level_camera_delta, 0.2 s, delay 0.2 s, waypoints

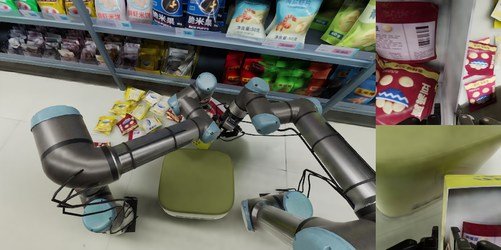R 115 790 361, -38 91 -18, -81 -23 54, 19. L 39 812 543, -5 94 32, -81 -23 54, 18. Camera 1003, -2 89 46, 100 2 0

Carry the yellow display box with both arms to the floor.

R498506499500500500501 L499507503500500500499
